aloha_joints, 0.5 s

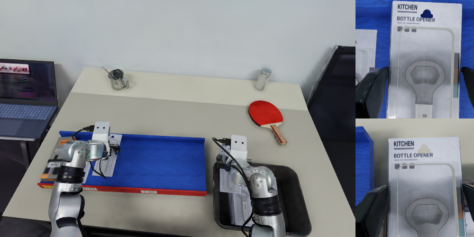R joints -54 -46 8 11 100 72 -59, 387 -200 131, 66 -3 -75, -4 -100 0, 68. L joints -64 45 -9 30 -77 80 40, 394 231 103, 54 6 -84, 7 -100 -3, 68. Camera 23 -37 774, 63 4 -78, 9 -100 3
[-1.112, 0.782, -0.163, 0.524, -1.347, 1.405, 0.690, 0.84, -0.943, -0.800, 0.142, 0.187, 1.746, 1.253, -1.023, 0.85]

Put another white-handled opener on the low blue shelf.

[-1.192, 1.138, -0.547, 0.719, -0.992, 1.256, -0.204, 0.78, -1.236, -0.227, 0.321, 0.490, 1.607, 1.071, -1.289, 0.78]
